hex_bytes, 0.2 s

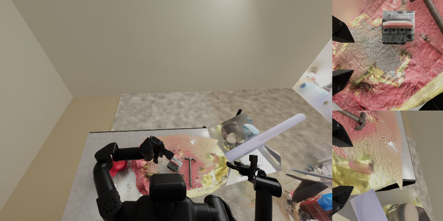R 500 1095 477, -35 64 68, 93 33 17, 70. L -69 1069 497, 0 100 0, -58 1 -82, 50. Camera 1268, -1 72 70, 100 1 0

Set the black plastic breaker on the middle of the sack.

done
